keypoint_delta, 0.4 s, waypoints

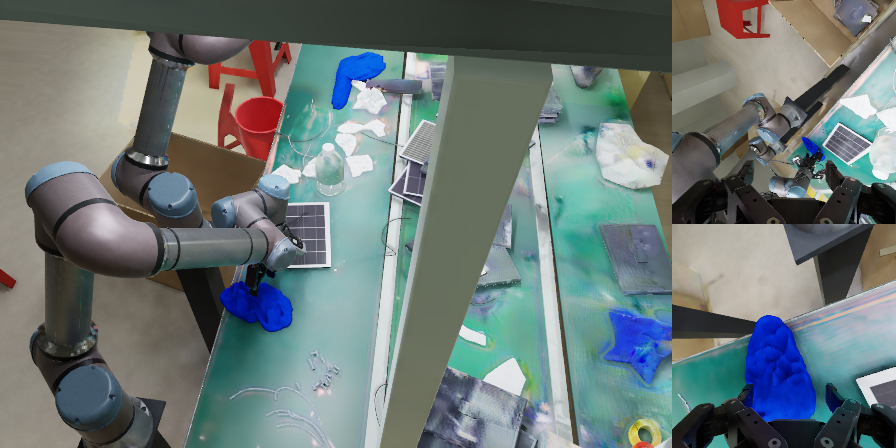R -195 1280 786, -16 93 -34, 39 37 84, 88. L -203 922 1355, -36 53 -77, 75 65 9, 87. Camera 1320, 0 79 61, 100 0 0

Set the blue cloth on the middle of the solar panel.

R499512497500502503497499495 L500500500503503501496497500
